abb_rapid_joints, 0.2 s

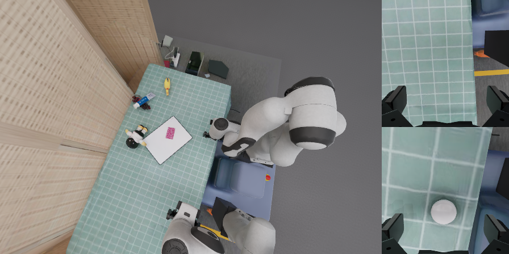R joints 11 2 -2 -171 4 173 39, 300 -211 26, -2 1 -100, -98 -18 2, 85. L joints -1 -41 0 -155 -1 113 46, 322 247 296, -3 -1 -100, -100 2 3, 85. Camera 368 44 1076, 10 -25 -96, -93 -36 0
T_ROB_R: MoveAbsJ [10.7,2.1,-2.3,-171.4,4.0,172.7,38.6], vmax, fine, tool0;
T_ROB_R: g_MoveTo 85.0;
T_ROB_L: MoveAbsJ [-0.6,-40.5,0.3,-154.8,-0.6,112.7,46.1], vmax, fine, tool0;
T_ROB_L: g_MoveTo 85.0;

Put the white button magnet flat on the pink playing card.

T_ROB_R: MoveAbsJ [10.7,3.7,-2.3,-170.8,4.1,174.5,38.6], vmax, fine, tool0;
T_ROB_R: g_MoveTo 84.6;
